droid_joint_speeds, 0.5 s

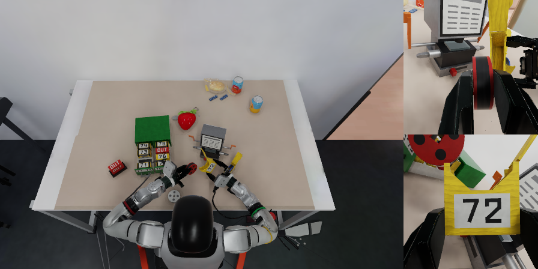R joints -23 -51 36 2 9 -27 11, 321 -58 100, 62 79 -2, 61 -46 65, 62. L joints -20 61 -25 -34 -75 14 2, 295 45 135, 67 -73 -16, -67 -68 29, 17. Camera -108 -15 1107, 51 1 -86, 5 -100 2

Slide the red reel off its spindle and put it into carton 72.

[0.00, 0.00, 0.00, 0.00, 0.00, 0.00, 0.00, 0.30, -0.03, 0.01, 0.00, 0.27, -0.09, -0.02, -0.66, 0.83]
